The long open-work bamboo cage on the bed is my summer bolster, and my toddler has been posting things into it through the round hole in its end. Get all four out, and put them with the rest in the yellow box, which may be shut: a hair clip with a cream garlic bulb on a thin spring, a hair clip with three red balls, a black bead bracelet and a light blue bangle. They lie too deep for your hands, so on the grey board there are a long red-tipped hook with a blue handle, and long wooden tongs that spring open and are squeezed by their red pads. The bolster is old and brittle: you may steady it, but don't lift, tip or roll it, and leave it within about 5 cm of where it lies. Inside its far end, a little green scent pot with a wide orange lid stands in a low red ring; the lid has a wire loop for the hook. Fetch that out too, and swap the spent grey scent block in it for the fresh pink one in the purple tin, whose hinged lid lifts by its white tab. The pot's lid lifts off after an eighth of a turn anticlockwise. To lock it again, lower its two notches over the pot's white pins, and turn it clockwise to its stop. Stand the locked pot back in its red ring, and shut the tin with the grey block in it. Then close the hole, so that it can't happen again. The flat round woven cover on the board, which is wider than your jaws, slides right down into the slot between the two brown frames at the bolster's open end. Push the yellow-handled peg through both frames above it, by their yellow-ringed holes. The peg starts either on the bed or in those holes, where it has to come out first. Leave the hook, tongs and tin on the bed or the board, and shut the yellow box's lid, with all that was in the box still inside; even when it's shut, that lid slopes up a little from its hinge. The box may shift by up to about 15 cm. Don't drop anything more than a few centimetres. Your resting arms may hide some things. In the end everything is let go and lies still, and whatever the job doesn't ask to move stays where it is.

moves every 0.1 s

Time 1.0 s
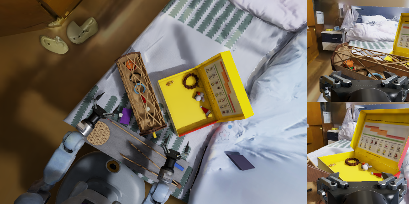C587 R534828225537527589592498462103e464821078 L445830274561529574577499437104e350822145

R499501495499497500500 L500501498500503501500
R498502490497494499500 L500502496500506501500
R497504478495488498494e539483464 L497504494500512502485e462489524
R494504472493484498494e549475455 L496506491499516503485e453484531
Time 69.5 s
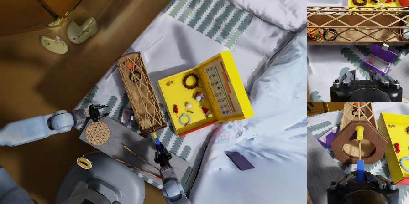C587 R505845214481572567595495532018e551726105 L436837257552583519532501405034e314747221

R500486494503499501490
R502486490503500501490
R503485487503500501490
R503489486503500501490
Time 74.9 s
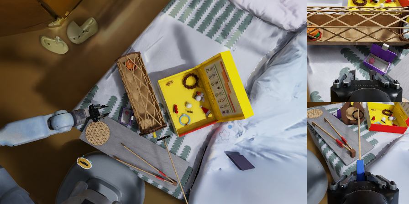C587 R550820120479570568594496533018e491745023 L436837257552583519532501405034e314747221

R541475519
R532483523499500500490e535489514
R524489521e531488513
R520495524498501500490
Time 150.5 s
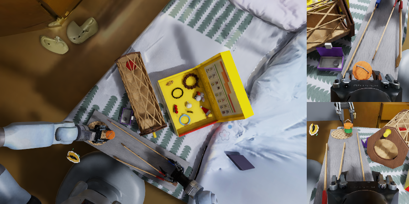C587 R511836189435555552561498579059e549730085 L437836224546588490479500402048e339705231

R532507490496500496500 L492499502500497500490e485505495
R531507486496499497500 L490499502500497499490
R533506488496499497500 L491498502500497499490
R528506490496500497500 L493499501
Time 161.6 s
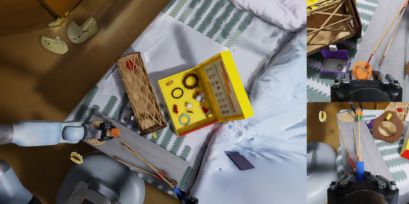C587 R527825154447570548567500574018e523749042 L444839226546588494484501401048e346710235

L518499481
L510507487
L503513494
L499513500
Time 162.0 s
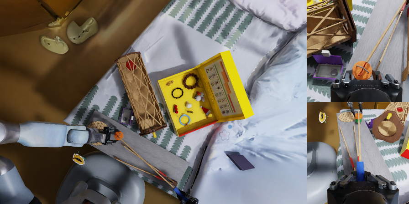C587 R528825154447570548567500574018e523749042 L448842222546588493483501401048e350712237

L499511501
L499506501500500500522
L499503500500500500522
L499501500500500500520
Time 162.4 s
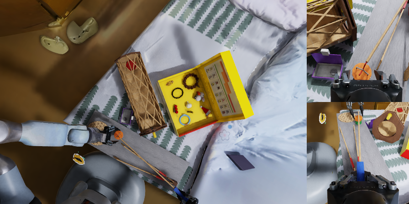C587 R527825154447570548567500574018e523749042 L448844222547588493483501401064e351714238

L499501500500500500508
hold
hold
hold
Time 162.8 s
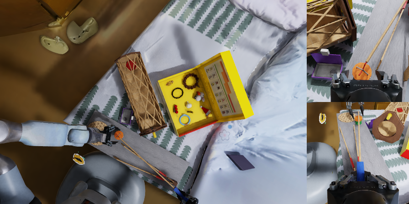C587 R527825154447570548567500574018e523749042 L448844222547588493483501401068e350713238

L493491501
L488482502
L483469503
L480462503
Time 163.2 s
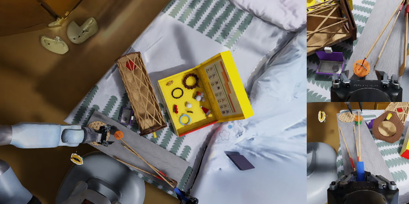C587 R527825154447570548567500574018e523749042 L444838223546588492483500401068e344710235

L483465503e459490477
L486471503e466495480
L493484501
L498494501
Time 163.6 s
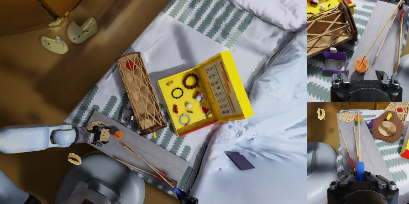C587 R527825154447570548567500574018e523749042 L438827224547588493484501401068e331707227

hold
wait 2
R501500496500501500490 L500500500500499500500
R503500492500502500490 L501500501500497500500
R508500481501504500490 L503501503500494499496
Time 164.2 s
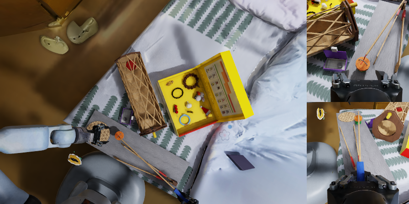C587 R528825151448570549568500573018e521750040 L438827225547588495487501401068e331707227

R511500472501506500490 L504502503500492498500
R513501466501507500490e472498479 L504502502500492498492e503500502
R514500466501507499490e474492481 L504501501500493498493e505498502
R513501469500507499490 L502502502500495499495
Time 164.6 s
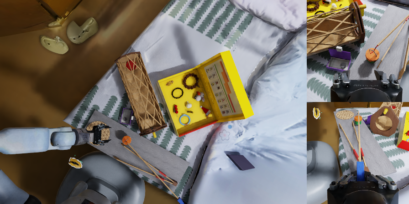C587 R533825139453570554574498567018e511750032 L440828226550587500497502400062e331708228

R511501469500507500490 L503502502500494499493
R512501467501508500490 L504502503500493499494
R510501474501507500490e483484489 L504501501499495499495
R508502476501508500490e483479489 L504501502500494499493
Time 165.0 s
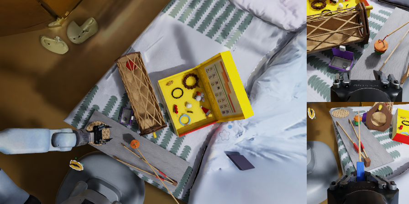C587 R536825128458569559580497560018e501748027 L441828227551586505506502400057e332709228

R507503474500510500490 L505502504500492498493
R505505473500513500490 L505502502500492498490
R504503480501513500490 L504503503500492499493
R500503484501513500490e474485491 L505502503500492498490
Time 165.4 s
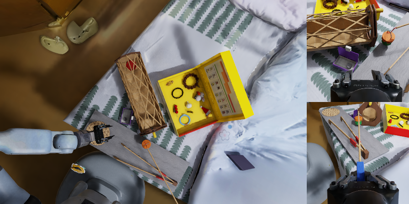C587 R538826119469568566589496545018e490745023 L443829229552585511519502402048e333711230

R499504486501513500490e475482492 L505502503500491498493
R496505492500511501490 L505503502499491499490
R496504501501509501490 L505503501499492499493
R496502508501504501490 L504501501500495499493
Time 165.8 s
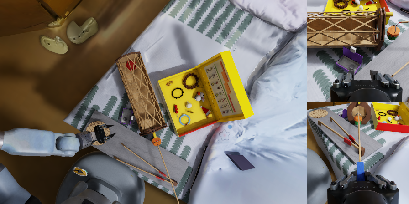C587 R537828116478568570594497533018e483742020 L445830231551584517530501405039e335713232

R498502508 L502501500
R500501510 L502500500500499499500e499505501
R500501509 Le499505501
R500501507 L501500501500498499500
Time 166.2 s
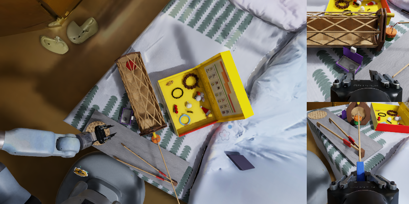C587 R537829119478567571595497532018e484742020 L445830231552583518532501405037e335714232

R500501506
R500501507
R500500505
R500500502
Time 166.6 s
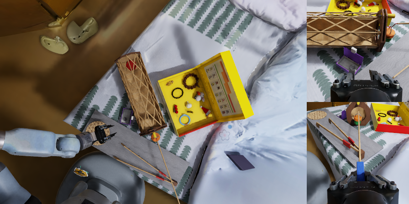C587 R536829121478567571595497533018e485742021 L445830231552583519533501406037e335714232

hold
hold
hold
hold
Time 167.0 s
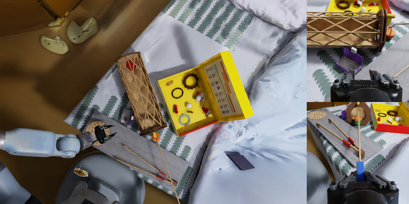C587 R537829121478567571595497532018e485742021 L445830231552583519533501406037e335714232

hold
hold
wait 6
R500500502 L499501503
R500500504 L498501506
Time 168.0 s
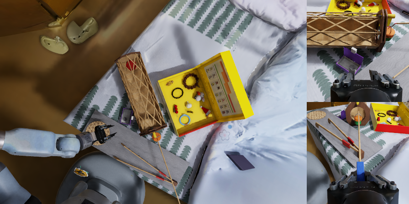C587 R537829122478567571595497532018e485743021 L445830231552583519533500406037e335714232

R498500509501500499490 L495503512
R496501513 L493503517
R492501519 L493504521
R491501523 L493503522
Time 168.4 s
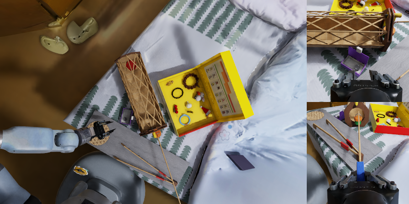C587 R536830126480567571595496531018e485743021 L444831236552583518533500406037e333715231

R490501526 L492504521
R490501526501499500490 L492503521
R488503529 L492504521
R487505531 L492503522
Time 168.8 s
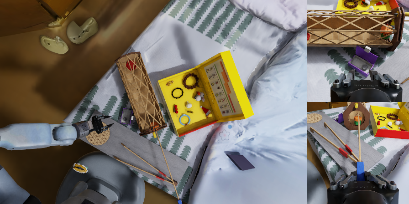C587 R532831138480567572595495531018e490745022 L441833244553583518533500406037e330715230

R486506533502499501490 L492504521
R486507534e517513508 L492503521e493506497
R490504522 L494502514e494506498
R490502524 L496502512
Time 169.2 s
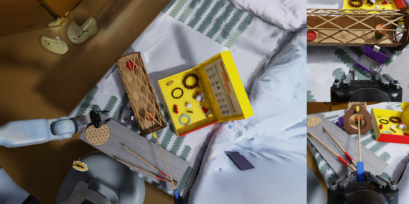C587 R528834149479565573595496531018e496749025 L438834250552583519533500406037e328717229

R490504529 L496502512
R487503530502498500490 L495503513
R487503530 L494503514
R487504532 L494504514
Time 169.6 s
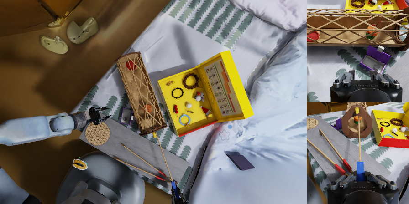C587 R525835159479565573595495531018e503751028 L438834254553583518533500406037e327717229

R487502530501499501490 L493504514
R487502529 L493504513
R487504532502500501490 L494503514
R487502530e523507517 L494503513
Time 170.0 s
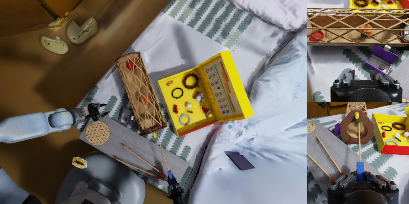C587 R519837173479563575595495531018e515752036 L435835259552583519533500406037e327717228

R487503529e525505520 L494503513
R488503533501499500490 L494504514
R488502529 L494504514
R488502528501499501490 L495503510e498505500
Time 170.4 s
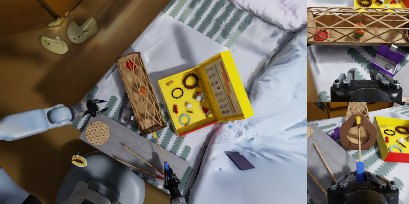C587 R515838185478562575595496531018e526752046 L434836264552583519533500406037e327718229

R488502532 L496502507e497505500
R490501529 L498501505
R491501527e507525516 L498501504
R490500532501499499490e487565501
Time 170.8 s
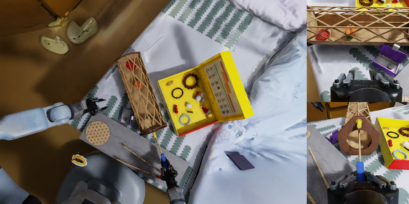C587 R510840196477563574595496532018e536753057 L433837266552583519533500406037e327719228

R489494535503500501490
R491494534
R490497534
R490497530
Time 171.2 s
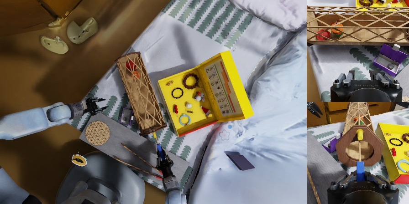C587 R506839209477561576595496532018e531774063 L433837266552583519533501406037e327719228

R493497527502500500490
R494499524
R494500521e504512519
R497499513e507500513
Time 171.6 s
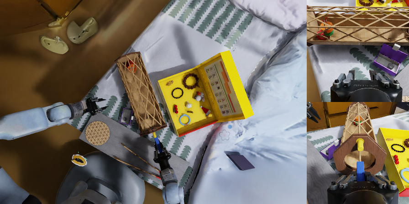C587 R503839218477560576595496532018e531782070 L433837266552583519533501406037e327719228

R499500510
R499500510
R498500510
R498500509e505498509
